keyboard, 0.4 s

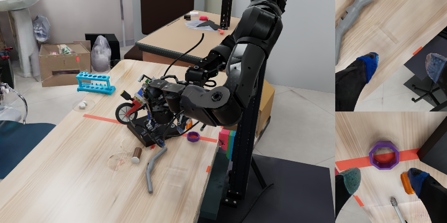R 92 724 1007, 0 100 0, -89 0 45, 58. L 14 653 848, 22 95 24, 82 -31 49, 58. Camera 776, 0 55 84, 100 0 0

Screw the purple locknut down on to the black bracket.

R> a1 f17 w3
